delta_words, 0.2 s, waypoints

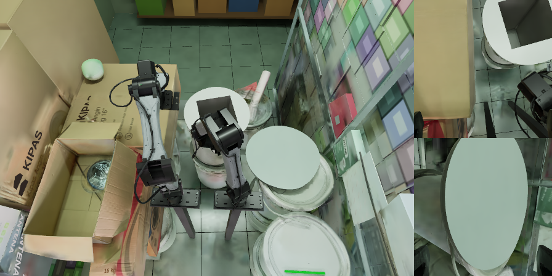R 107 1066 570, 79 58 19, 58 -81 3, 84. L -186 780 601, 5 89 46, 100 -2 -7, 98. Camera 2060, -2 87 50, 100 2 0

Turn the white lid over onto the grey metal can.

R right 1 down 22 near 9 tipaway 3 tipright 10 close 1
